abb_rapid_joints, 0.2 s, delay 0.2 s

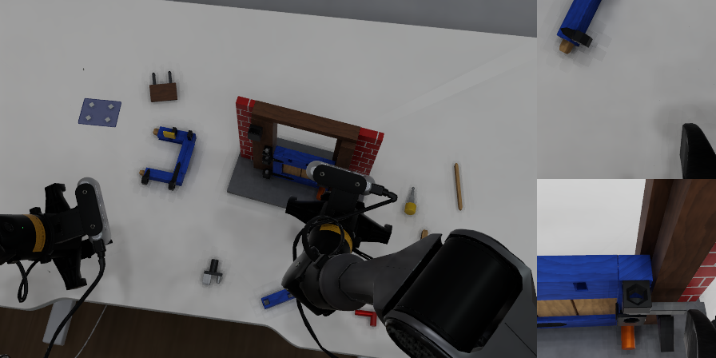R joints 57 124 -51 85 -48 -28, 334 -88 88, 77 -17 -62, -19 -98 3, 8. L joints 14 103 -16 70 -26 12, 234 263 65, 35 -35 -87, -89 -40 -20, 19. Camera 5 -17 886, 39 5 -92, 13 -99 0
T_ROB_R: MoveAbsJ [56.6,123.8,-50.8,85.5,-48.4,-27.6], vmax, fine, tool0;
T_ROB_R: g_MoveTo 8.4;
T_ROB_L: MoveAbsJ [14.0,102.7,-16.4,69.6,-26.2,12.2], vmax, fine, tool0;
T_ROB_L: g_MoveTo 18.9;

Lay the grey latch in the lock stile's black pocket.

T_ROB_R: MoveAbsJ [55.9,124.0,-50.8,84.6,-47.9,-28.3], vmax, fine, tool0;
T_ROB_R: g_MoveTo 0.0;
T_ROB_L: g_MoveTo 19.1;
